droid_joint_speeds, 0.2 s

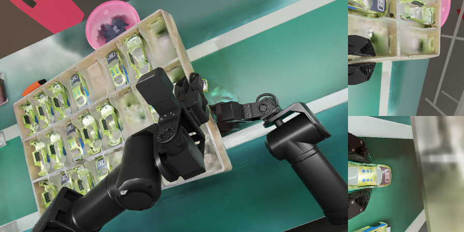R joints 8 -22 9 -96 10 3 66, 342 -80 25, 17 82 -54, 98 -21 -1, 51. L joints -33 13 -61 -112 86 16 79, 443 -121 205, 69 -26 -67, -4 -94 33, 8. Camera 286 -90 727, 14 8 -99, -32 -94 -12

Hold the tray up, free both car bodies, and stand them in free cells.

[0.24, -0.15, -0.39, -0.19, -0.22, 0.02, 0.02, 0.62, 0.00, 0.00, 0.00, 0.00, 0.00, 0.00, 0.00, 1.00]
